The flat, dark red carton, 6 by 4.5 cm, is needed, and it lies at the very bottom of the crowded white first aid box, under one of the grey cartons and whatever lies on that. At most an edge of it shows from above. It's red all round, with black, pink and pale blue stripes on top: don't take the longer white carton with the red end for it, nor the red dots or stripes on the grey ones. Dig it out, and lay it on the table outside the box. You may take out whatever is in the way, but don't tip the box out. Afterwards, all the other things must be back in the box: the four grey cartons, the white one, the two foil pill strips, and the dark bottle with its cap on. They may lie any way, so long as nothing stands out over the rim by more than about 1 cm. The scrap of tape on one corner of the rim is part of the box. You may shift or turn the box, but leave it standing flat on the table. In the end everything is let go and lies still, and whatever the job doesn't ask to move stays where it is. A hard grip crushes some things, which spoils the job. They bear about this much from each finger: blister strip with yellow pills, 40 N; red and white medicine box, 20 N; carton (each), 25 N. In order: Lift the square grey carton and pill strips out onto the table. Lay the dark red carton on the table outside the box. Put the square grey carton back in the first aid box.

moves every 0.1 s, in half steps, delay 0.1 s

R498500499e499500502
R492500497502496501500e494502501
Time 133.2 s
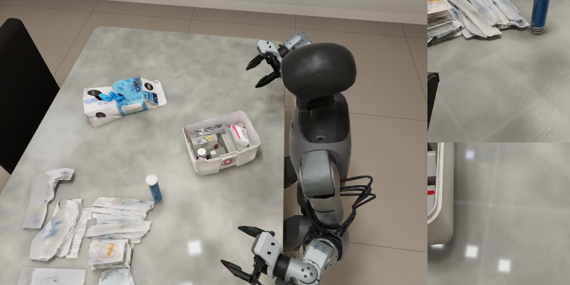C555 R527684440422558477474505597082e590681433 L508684305416527547549501587082e573695312

R484498495504492505500e489504505
R474496492507486507500e484506506
R465494491509482511500e477506509
R457494489511476512500e469508511
R451492484514472514500e465508510
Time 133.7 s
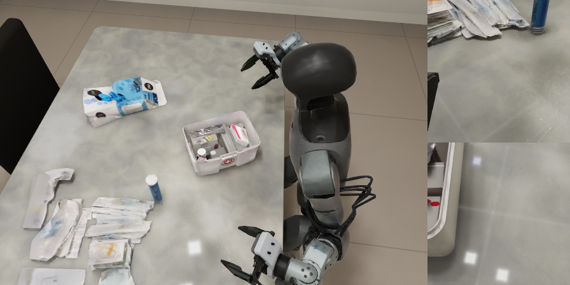C555 R522683438422554469463500593082e586682434 L508684305416527547549501587082e573695312

R443492477518468517500e460508514
R439490469521464519500e455506514
R433488463524462521500e451504513
R430486456528458523500e445502514
R432484448530456524500e442500512
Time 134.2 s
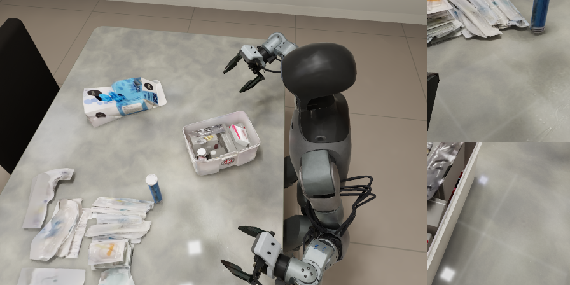C555 R510681431424548457443483581082e578684437 L508684305416527547549501587082e573695312

R432482440533452526500e439496512
R434484433535450528500e437492511
R437484425538448530500e434488509
R444484418541446532500e433484506
R449486414545444534500e433480506
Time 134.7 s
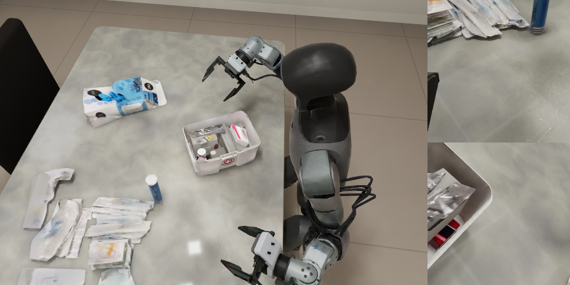C555 R496677417433545441426454549082e564682439 L508684305416527547549501587082e573695312

R459490410546442535500e435474505
R467496409547440534500e434470502
R477502411550440533500e436466499
R486508416552438534500e439462498
R495516425553438532500e445458497
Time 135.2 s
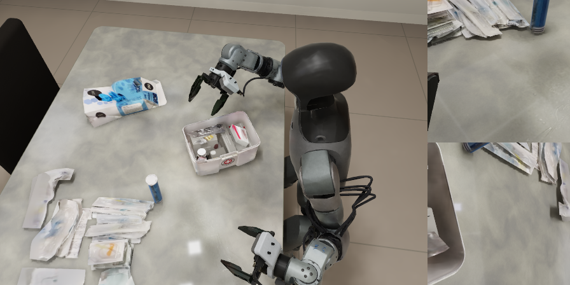C555 R488676396452554431433426489082e548676439 L508684305416527547549501587082e573695312

R501522433553438532500e448456495
R506528447555440529500e451454494
R509532461554440526500e455452492
R513536477554442524500e461450491
R514536490553444521500e465450491
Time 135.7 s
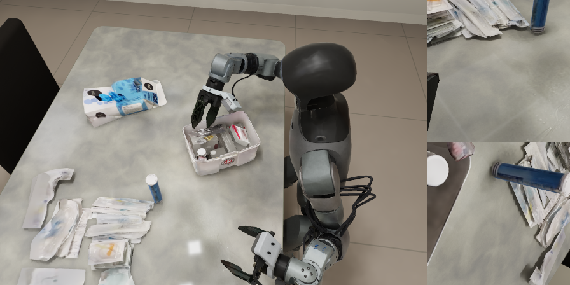C555 R489682386468571437462429440082e539667438 L508684305416527547549501587082e573695312

R516536505553448518500e471450490
R514534519552452515500e475450491
R512530532552456513500e479450491
R510524543549458509500e482452491
R509518549546462506500e485454490
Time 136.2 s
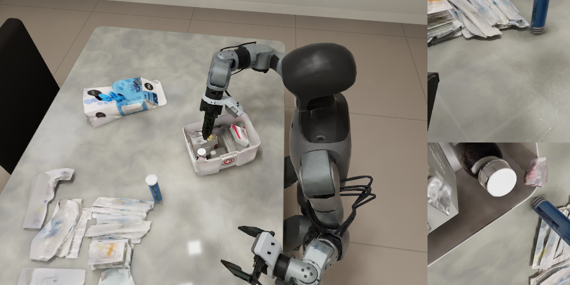C555 R493691390480589459498458409082e533657436 L508684305416527547549501587082e573695312

R508512553543468504500e489458491
R507506555539472502500e491462492
R505500554535476502500e494464491
R503496550531480501500e496468492
R501492546526484500500e497472493
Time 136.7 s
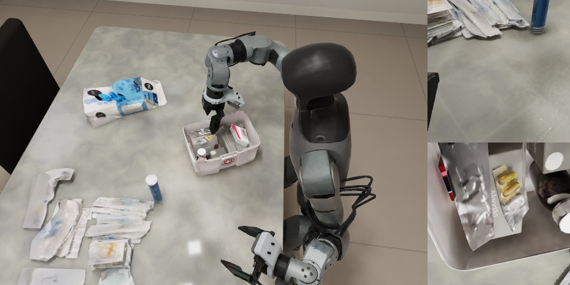C555 R495694402487598484520487403082e531649435 L508684305416527547549501587082e573695312

R500490536522488500500e497476493
R498488528516492501500e498480496
R496486517508496503500e499486497
R493486507e499490497
R490486501
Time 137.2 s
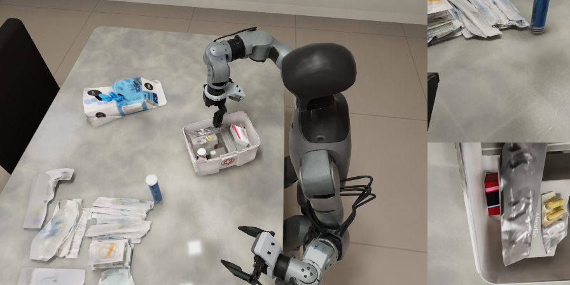C555 R497695409491599496527498404082e530646434 L508684305416527547549501587082e573695312

R489486498
R489484498501498506500
R491484496
R492488497
R498494496
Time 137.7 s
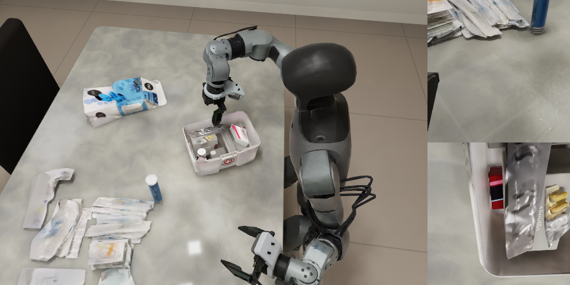C555 R496693409489599496527500404082e530645434 L508684305416527547549501587082e573695312

R498496496
R499498497
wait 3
R496506492498500499494
R493512486498500499494
R489518481498500499488
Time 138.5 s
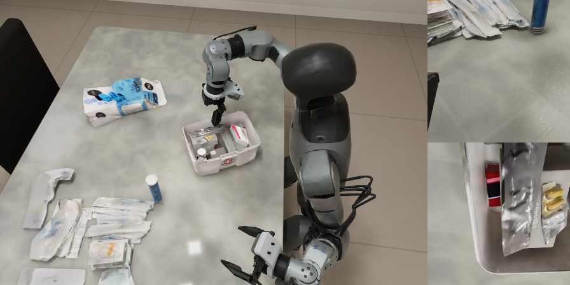C555 R496693408489599496528499404078e530645433 L508684305416527547549501587082e573695312

R488520485499500497491
R488520485499500497495
R490520486501500496500
R490522486
R490522486501500496500
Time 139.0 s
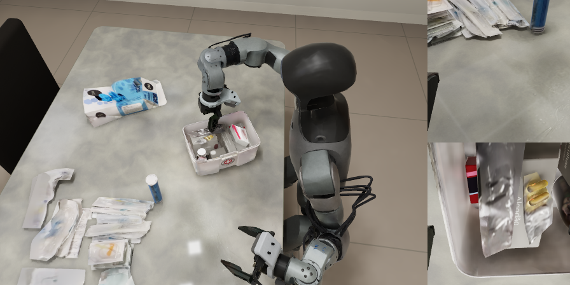C555 R493697402491599494530497405068e526648429 L508684305416527547549501587082e573695312

R489522488e487500480
R490522486499498497500e487498480
R489524491
R491526489502500497500
R490526493
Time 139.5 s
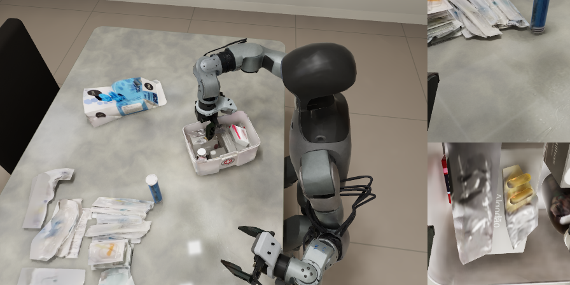C555 R491701398493600493531496405068e523649425 L508684305416527547549501587082e573695312

R493530496
R496532502
R498532503
R498530503e499502497
R496530502e499500497
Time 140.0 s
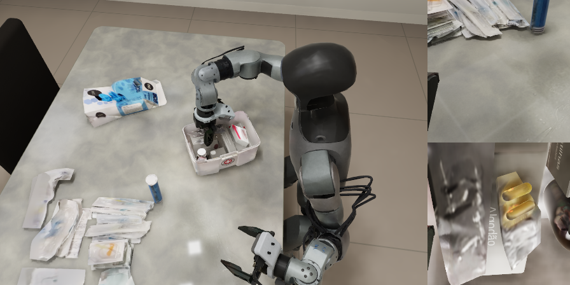C555 R490707397494600493530495405068e522652422 L508684305416527547549501587082e573695312

R499536504
R498536506
R501524506503498499494
R501512506503498499494
R501506506501500498488
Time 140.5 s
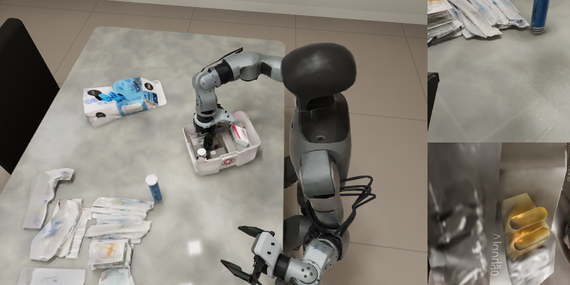C555 R490712397494600493531495405063e522653422 L508684305416527547549501587082e573695312

R502506504501500498488
R502506504503500499488
R501504503502500501488
R501504503502500501489
R502504501500500500490
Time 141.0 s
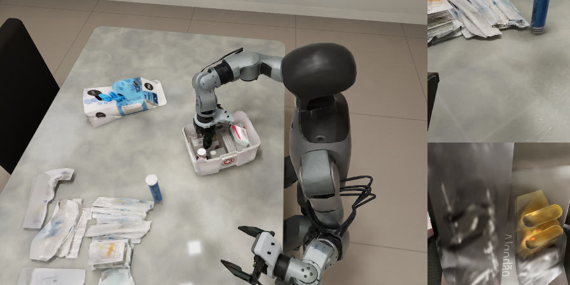C555 R490712397494600493531495405054e522654422 L508684305416527547549501587082e573695312

R501502503501500498504
R501502503
R501496503
R501490503
R501470503
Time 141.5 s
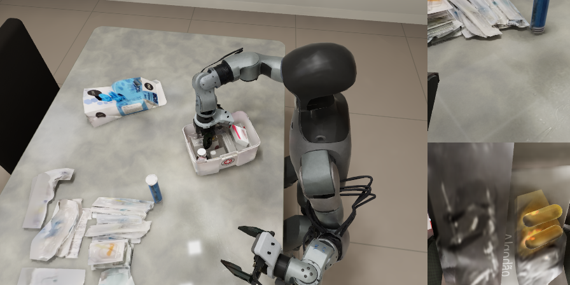C555 R490712397494600493531495405054e522653422 L508684305416527547549501587082e573695312

R500454500
R498430496
R501420496e502438497
R501412496e504430493
R504416498
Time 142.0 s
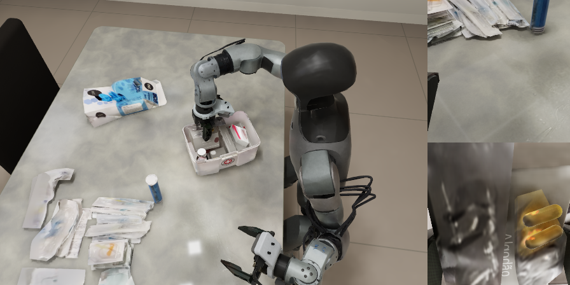C555 R489698398493600496532498405054e522645421 L508684305416527547549501587082e573695312

R505448496
R503476499
R500494500
R499494497
R499494497
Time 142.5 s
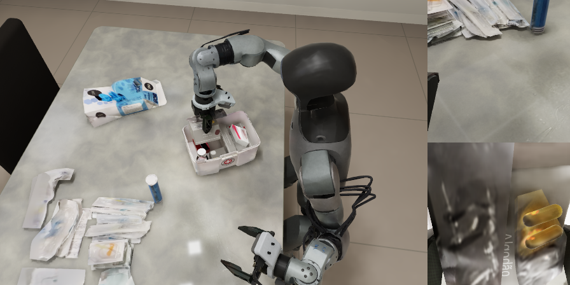C555 R490692398495600494531496405054e523639420 L508684305416527547549501587082e573695312

R498494496
R497494498
R497496498
hold
hold
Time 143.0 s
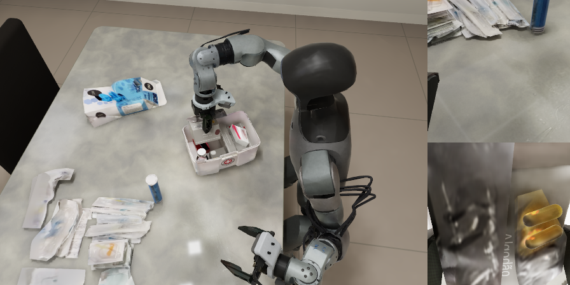C555 R490692397495600494531496405054e523639420 L508684305416527547549501587082e573695312

R499496512
R499496523
R498498532
R500502536
R500500536
R501498539e510488514
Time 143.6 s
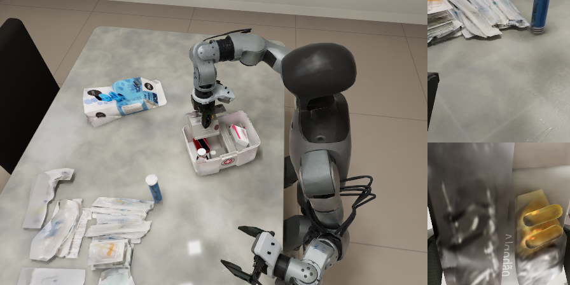C555 R490690402494600492531494405054e524639422 L508684305416527547549501587082e573695312

R500500540
R500502543
R501504532
R501502534
R501502534
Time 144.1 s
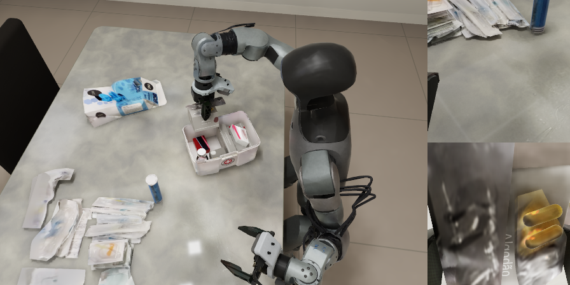C555 R490690408495600492531494405054e525637424 L508684305416527547549501587082e573695312

R500500543
R500500543
R500498543
R499500531e508482503
R498500532e509478501
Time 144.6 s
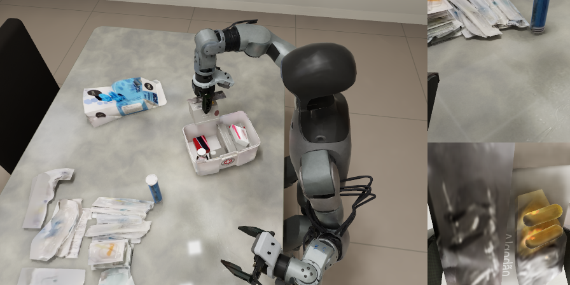C555 R490689415495600492531494405054e527635426 L508684305416527547549501587082e573695312

R500504536
R503508543
R500504548
R499500545
R500500533
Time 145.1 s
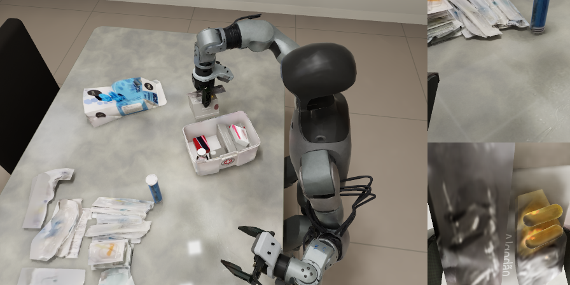C555 R489689421495599491531493405054e529633427 L508684305416527547549501587082e573695312

R501508532e506490499
R500514533e504492501
R500520536
R502524540
R502520537
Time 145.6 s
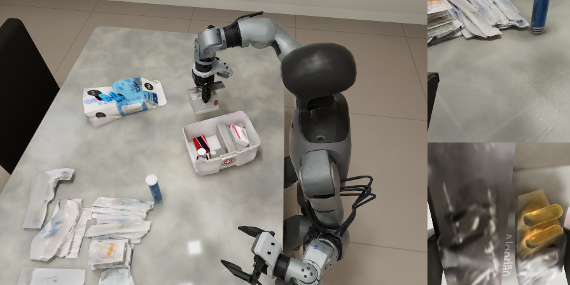C555 R489691426494599491531494405054e529632428 L508684305416527547549501587082e573695312

R502526530
R503532521
R502536516
R501536510
R500538507
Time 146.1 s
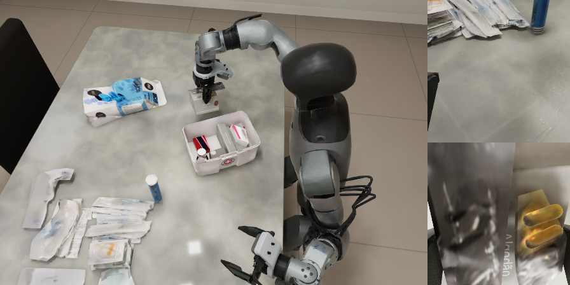C555 R489696430495600492531494405054e529634429 L508684305416527547549501587082e573695312

R500526507
R501526506
R501530506
R503538507
R501538506
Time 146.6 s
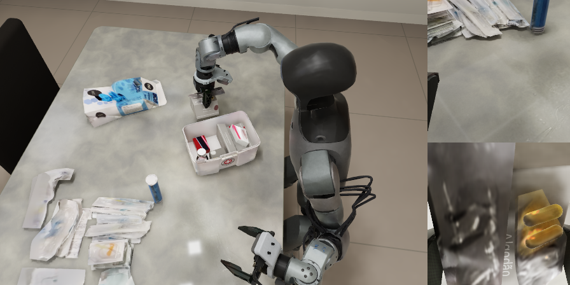C555 R489702430495600492531494405054e529638430 L508684305416527547549501587082e573695312

R501538506
R499526504
R499526504
R501530506
R503538507
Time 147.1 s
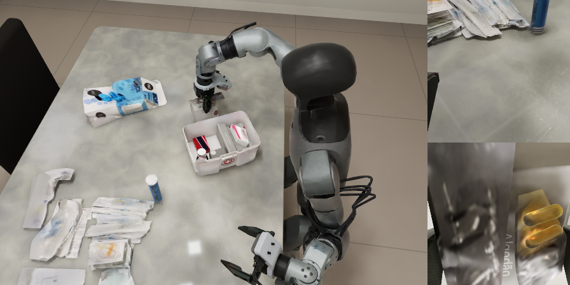C555 R489708430495600492531494405054e528641430 L508684305416527547549501587082e573695312

R501536506
R501534506
R500534507
R502536508
R502536508
